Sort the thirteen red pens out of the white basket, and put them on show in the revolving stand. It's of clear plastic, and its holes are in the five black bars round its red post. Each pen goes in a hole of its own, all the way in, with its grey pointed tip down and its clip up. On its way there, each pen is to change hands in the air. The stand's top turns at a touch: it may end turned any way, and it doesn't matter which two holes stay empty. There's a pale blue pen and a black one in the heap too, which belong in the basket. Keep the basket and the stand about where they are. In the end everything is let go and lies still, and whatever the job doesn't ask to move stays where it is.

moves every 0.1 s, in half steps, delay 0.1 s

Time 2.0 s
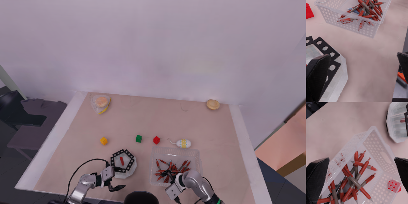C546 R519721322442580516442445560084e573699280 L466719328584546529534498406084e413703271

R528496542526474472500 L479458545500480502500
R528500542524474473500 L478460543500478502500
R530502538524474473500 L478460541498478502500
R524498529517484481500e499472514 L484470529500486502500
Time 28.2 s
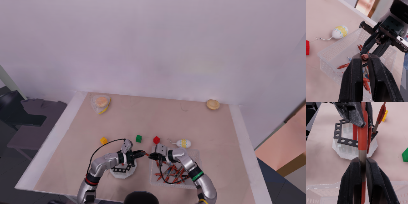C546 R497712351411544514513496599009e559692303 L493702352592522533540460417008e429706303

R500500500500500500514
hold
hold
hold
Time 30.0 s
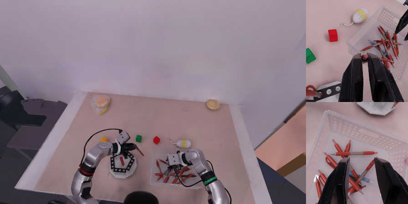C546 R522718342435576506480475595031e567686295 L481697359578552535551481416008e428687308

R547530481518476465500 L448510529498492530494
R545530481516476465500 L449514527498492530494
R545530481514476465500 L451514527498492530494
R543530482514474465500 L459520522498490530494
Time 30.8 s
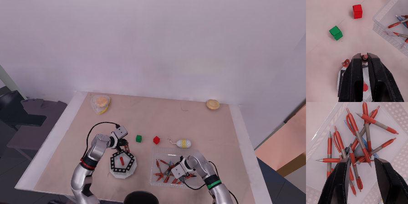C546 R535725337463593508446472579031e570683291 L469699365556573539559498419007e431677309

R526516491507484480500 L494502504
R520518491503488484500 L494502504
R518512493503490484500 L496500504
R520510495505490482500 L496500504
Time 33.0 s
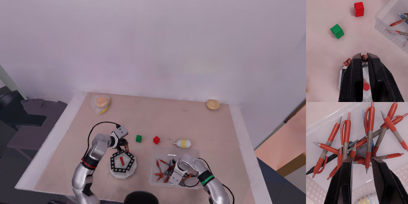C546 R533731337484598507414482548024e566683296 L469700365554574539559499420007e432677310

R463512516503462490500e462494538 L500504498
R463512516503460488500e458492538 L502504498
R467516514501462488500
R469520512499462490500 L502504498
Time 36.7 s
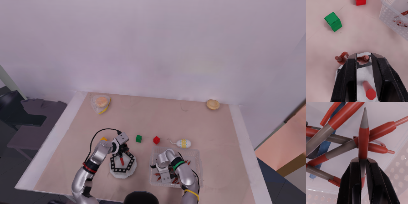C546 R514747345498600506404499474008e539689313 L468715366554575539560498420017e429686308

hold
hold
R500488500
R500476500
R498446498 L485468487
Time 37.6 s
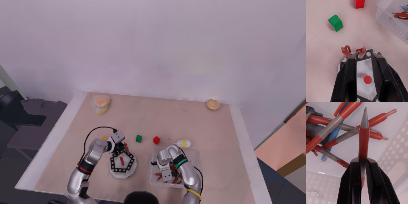C546 R515736345497599510404499473008e543683312 L465707362557574537559496419017e427682306

R476458497537482518493 L516492473476504473519
R476460499539484520493 L518494473476504473510
R474460501539484520493 L520494473476504471500
R472462502539482520493 L524494473476506471500
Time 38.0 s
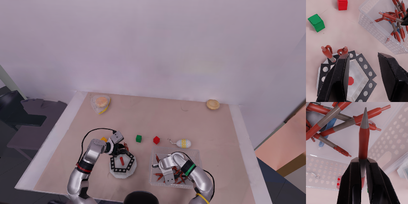C546 R514730344486595528406496465008e554682307 L468706357568568526554476419035e427682306

R472462502539480520493 L524494473474506471500
R472462502539480520493 L526496472474506471500
R470462502541480520493 L526498470474504471500
R466460502541480520493 L530498468474504471500
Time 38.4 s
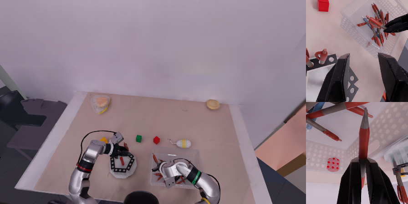C546 R510726343472585544411495454008e560685302 L472705353579559514546456423035e427684307

R464458500541480520493 L532498468476506473500
R460456498539478518493 L532498468476506473500
R460458498535480516493 L530500468479506475500
R470464500527486511493 L523498475483504481500
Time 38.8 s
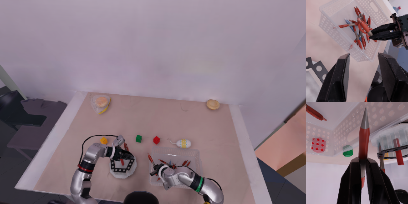C546 R504721342458571556419497442008e564688299 L478706348588547504536439429035e427688307

R476470501521490509493 L519498479489504487500
R480474501516492507493 L517498483491502488500
R482478501514494507493 L515500483491502490500
R484478499512494505493 L513498483493504490500
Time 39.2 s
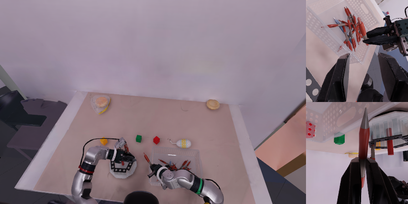C546 R500718341451563560423500437008e564689299 L481706345591541500530432433035e427691307

R484480499512496505493 L511498485494504492500
R486480499512496505493 L511500485494502492500e494498494
R486480501512496505493 L511500485494502492500e494498494
R490484503510496503493 L509504487494502492500
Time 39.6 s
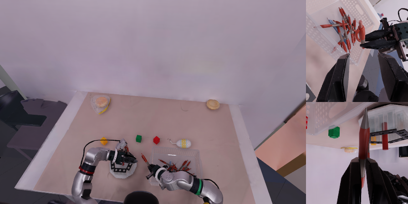C546 R497716340447559561425501434008e564690299 L483706343593537498527429435035e427692306

R494488502506498504493 L506502492496502496500
R498490504 L502502494
R498492504 L502502496
R500492504 L502500496
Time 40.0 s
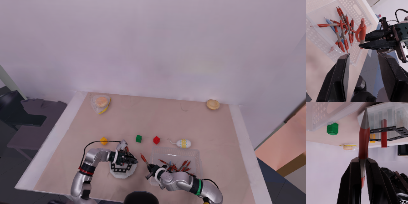C546 R496715340446557562426502433008e564690299 L483706342594535497525427436035e427692306

R500492504 L502500496
R500494502
R500496502
hold
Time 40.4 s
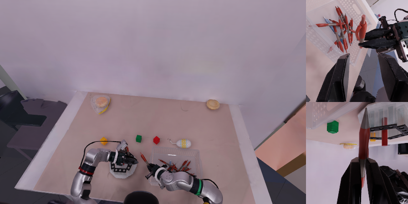C546 R496714341446556562426502433008e564690299 L484706342594535496525427436035e427692306

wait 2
L523496517500502500495
L548490531498502500495
L544492536
L526500529498498504495
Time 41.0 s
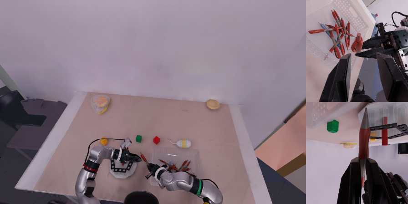C546 R496714341446556563426503433008e564690299 L489704344594533494522426436031e431691310

L515504521498498504495
L511502513500498502491
L502502508500498502493
L500500504
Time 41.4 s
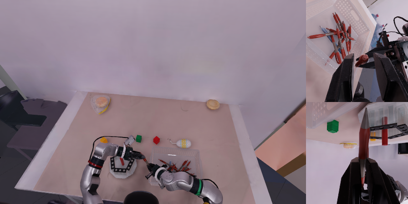C546 R496714341446556563426503433008e564690299 L492704347594534494523426437023e435690313

hold
hold
hold
L500500502502500502479
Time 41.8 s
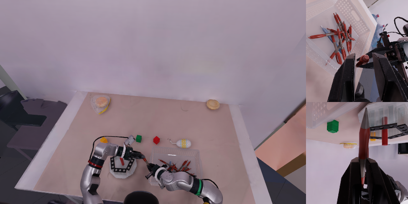C546 R496714341446556563426503433008e564690299 L492704347594535494524426437021e435690313

L500500502502500500479
L500500500500500500492
L500500500500500500494
L500500500500500500494
L500500500500500500494
R500500500500500500519
R500500500500500500519
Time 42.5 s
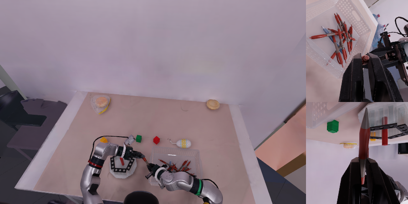C546 R496714341446556563426503433010e564690299 L492704348593535495524426437007e435690313

R500500500500500500514
hold
hold
hold
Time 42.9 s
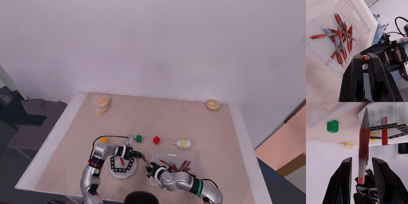C546 R496714341446556563426503433026e564690298 L492704348593535495524426437007e435690313

hold
R517484481
R534468462
R532474460486510503506 L482494509508498506494
R520488471474518507506 L465488520515496513494
R515498483467526510500 L453484525521496519494
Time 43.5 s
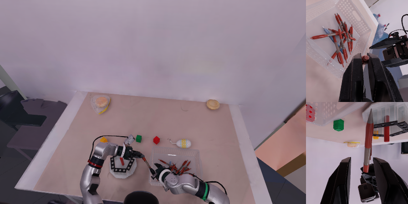C546 R501709337449557564423502437030e568686294 L491703348593537496525428435007e435688313

R521502489466530508500 L449484525521494519494
R522506493464530508500 L449486521519494519494
R524510495464530508500 L451486519519494519494
R524512497464530508500 L453486517519494521494
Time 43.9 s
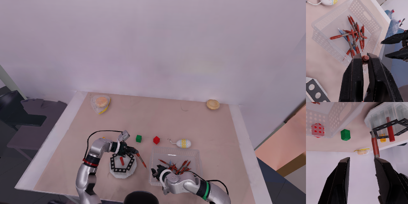C546 R505709335456566561414488451031e568683294 L483699352589546503534440427007e433682311

R524514497464532508500 L453486517519496521494
R524516497464532508500 L455488515519496521494
R526516495464532508500 L455490515517496521494
R526518497464532508500 L453492515517494521494
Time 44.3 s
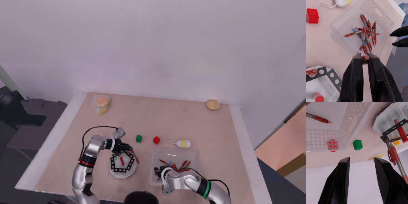C546 R509710336464575556407477472031e568682294 L476696355583555511542454422007e431678309

R526518497464532508500 L455492517519496521494
R526520499466532508500 L455498519519494523494
R526522499466532508500 L457500520519496523494
R526524501466532508500 L459504524517496523494
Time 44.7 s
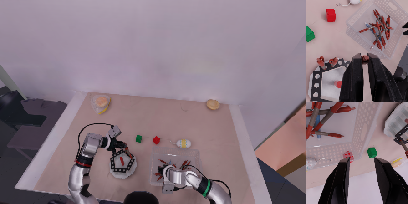C546 R514713336471583547405470495031e568682294 L468694357575563520548469418007e430675308

R528526498464532508500 L460506528517496523494
R528530498464532508500 L460514536517494523494
R528532498464532508500 L460520540517494523494
R530532498464532508500 L463528548517494523494
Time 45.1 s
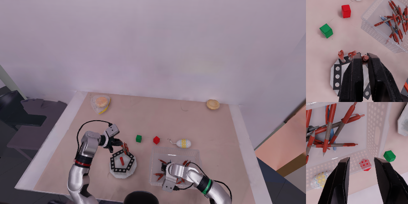C546 R519717336476590537408467519031e568683294 L463695362566570528552484416007e430674308

R526530499468528508500 L467532550515494521494
R518522497476520507500 L474528540511494517494
R518522497476518505500e500492498 L479518521507496510494
R520524497476520505500e500490498 L486510509502498506494
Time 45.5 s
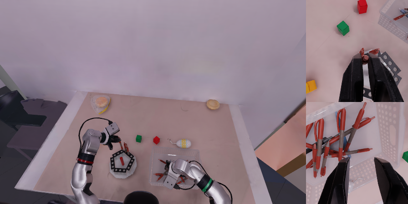C546 R523721337478594526413469538031e568683294 L459699369559573535554497416007e432675310

R520524497476520505500 L492506502
R516522497480516507500 L492506502
R512514497484514505500 L494504502
R510514495486510505500 L494504502
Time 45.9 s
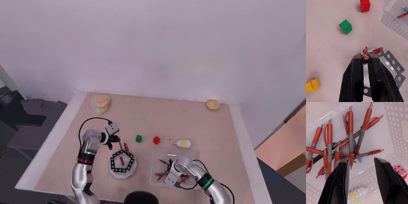C546 R527725337478596518419472551031e568683294 L458699370558574536554499416007e432675310

R510514495486510505500 L496504500
R510514497486510505500 L498502500e498490496
R508512498486510505500e498490502 Le498490496
R504508496490506503500e498488502
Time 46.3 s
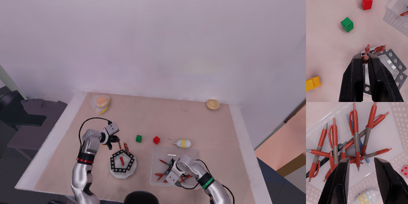C546 R530727337478597514423474558031e568683294 L457700370556575536555499416007e432675310

R500506496494502502500
R498504494
hold
R498498496
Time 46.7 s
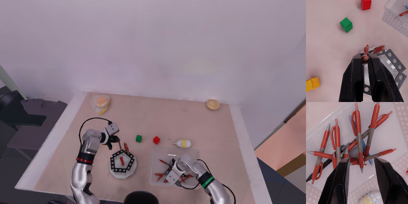C546 R530728337478597512424476560031e568682294 L458700370556574536555499416007e432674309

R498498496
hold
hold
hold
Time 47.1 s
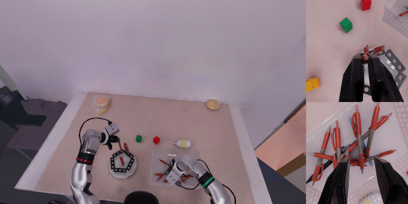C546 R530728337477597511424475560031e568682294 L458700370556574536555499416007e432674309

hold
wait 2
R501520516496500494491 L502510500
R504542532491500486491 L504520502
R510554541489500481495 L506528500
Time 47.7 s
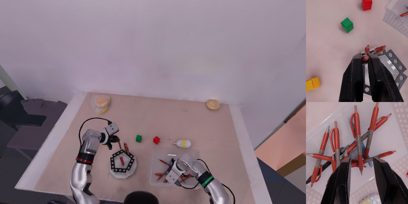C546 R529730338477597509424477560026e566683296 L457701370556574536555499417007e432674309

R520552539491500478500 L508524500
R520538531495500482500 L506518500
R515532517497500488500 L504512500
R508530508500500492500 L502510500
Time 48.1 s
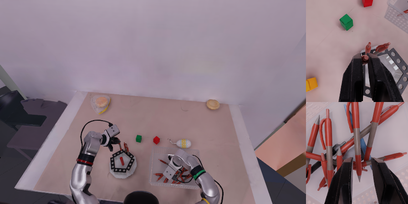C546 R530738344485599503422487561023e560687303 L457705370556575536556499417007e431676309

R502530504e492498506 L502508498
R502528502e494496504 L502506498
R504524500 L502506500
R498518498 L504504500
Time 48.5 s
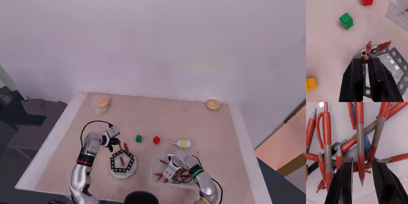C546 R531742345489599504421489561023e559687304 L457706370556575536555499417007e430677309

R498516500 L502506500
R500518498 L502508500
R502522500 L502510500
R502516500 L502506500
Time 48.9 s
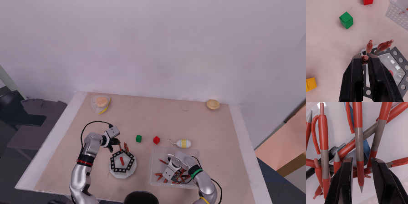C546 R530744345487599503422488561023e558688304 L457707370556575536555499417007e430678309

R502510500 L502502498
R504506498 L504500498
R502506498
R502506498
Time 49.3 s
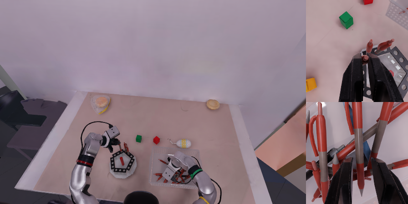C546 R530745345487599503422488561023e558688305 L457708370556574536555499417007e430678309

R504506498
R502504498
hold
hold
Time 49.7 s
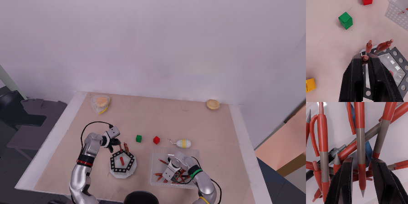C546 R530746345488599503421489561023e558689305 L457708370556574536555499417007e430678309

hold
R500502500500500500477 L500522502
R500500500500500500477 L500544502
R500500500500500500491 L502546502
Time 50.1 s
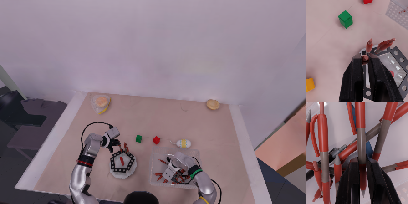C546 R530746345489599503421489561009e558689305 L457711370556575536556498417007e430679308

R500500500500500500493 L504534502
R500500500500500500493 L504514502502500500514
R500500500500500500493 L504502502500500500511
L504498502500500500507
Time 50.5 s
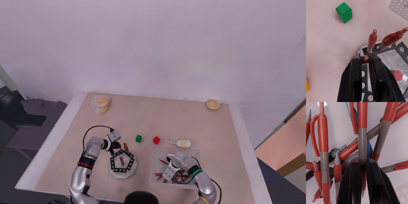C546 R530746344489599503421489561008e558689305 L457717370556575536556498417013e429682308

hold
hold
hold
R500488500
R500476500
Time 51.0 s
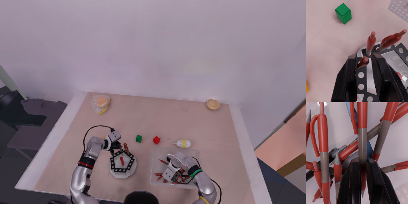C546 R530746344489599503421489561008e558688305 L458717370556575536555498417017e429682308

R502448500 L481468489
R500424502 L463436476
R484432505497510516493 L474442469499500488500
R472452508492520529493 L498470470499500478500
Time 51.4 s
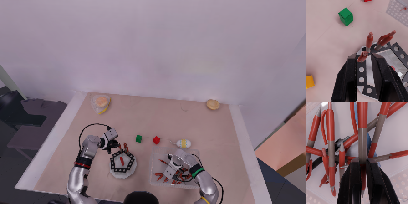C546 R531738345490599503421490561008e559685304 L454709368557573537556498417017e427680306

R467464512488528537493 L526484468498502470519
R467466514488530539493 L538480470502502468519
R467470512488530539493e498492502 L548484467502502466511
R467470512488530539493e500492500 L552488467502502466500
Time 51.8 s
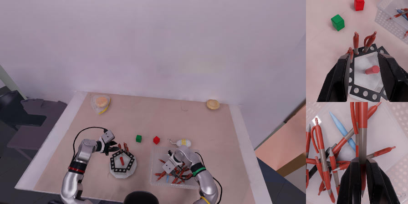C546 R527733346472596500434481573008e558685304 L457707363567564537555489418035e423680301

R467472510488530537493 L560488465504502466500
R469472512488530537493 L564488464504502466500
R467472512488530537493 L568490464506500466500
R467470514488530537493 L568490466506500466500
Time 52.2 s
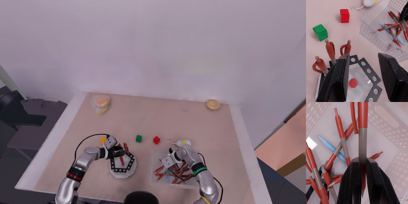C546 R521729347454589499452476585008e558684304 L466708357578551537553478418035e419683296

R465468514488532537493 L568490468506500466500
R463466512488530537493 L566490470506498464500
R463464512488530537493 L563494472506496464500e495544486
R463466512488528537493 L559494477506498466500e498548492
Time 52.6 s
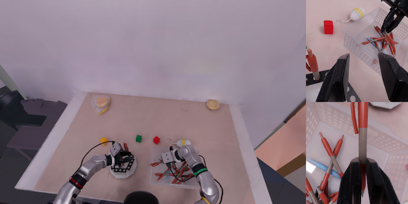C546 R516726350437578503474476593008e559686304 L477710351586535538549469418035e417688293

R474472509491520527493 L539486488509498477500
R472472510491518525493 L528486494509496479500
R473470512491520525493 L526498493505496478500
R475472511491518525493 L526500491503498478500
